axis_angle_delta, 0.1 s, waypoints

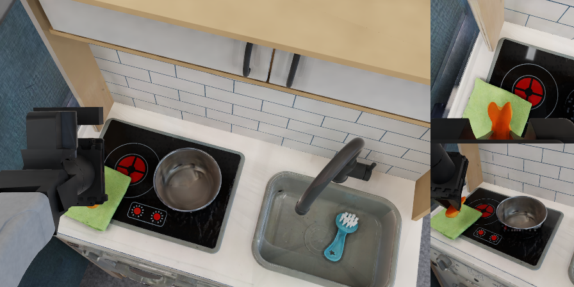R 327 105 118, 48 15 -87, 30 -95 0, 19. Camera 159 -163 823, 40 12 -91, 29 -96 0

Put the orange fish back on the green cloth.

position: -0.4 1.0 -2.0; rotation: -0.20 0.83 -0.52 2.0; gripper: 1.2
